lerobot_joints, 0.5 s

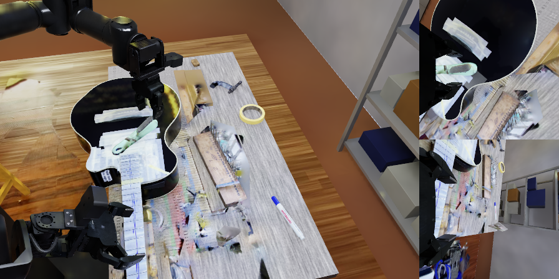R joints 27 -12 -10 -161 -28 78 -8, 362 -224 173, 81 12 -57, 15 -99 0, 107. L joints -63 56 -73 -107 173 3 90, 413 201 160, -12 -10 -99, 61 -79 1, 61. Camera 440 -581 855, 14 66 -74, 98 -21 0
{"right_j1.pos": 26.8, "right_j2.pos": -12.3, "right_j3.pos": -9.8, "right_j4.pos": -160.5, "right_j5.pos": -27.7, "right_j6.pos": 78.2, "right_j7.pos": -8.1, "right_grip.pos": 100, "left_j1.pos": -62.6, "left_j2.pos": 56.2, "left_j3.pos": -72.9, "left_j4.pos": -106.8, "left_j5.pos": 172.9, "left_j6.pos": 3.5, "left_j7.pos": 89.6, "left_grip.pos": 56}

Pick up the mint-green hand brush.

{"right_j1.pos": 26.8, "right_j2.pos": -12.3, "right_j3.pos": -9.8, "right_j4.pos": -160.5, "right_j5.pos": -27.7, "right_j6.pos": 78.2, "right_j7.pos": -8.1, "right_grip.pos": 100, "left_j1.pos": -59.3, "left_j2.pos": 53.1, "left_j3.pos": -73.7, "left_j4.pos": -95.2, "left_j5.pos": 178.2, "left_j6.pos": 11.8, "left_j7.pos": 87.3, "left_grip.pos": 56}
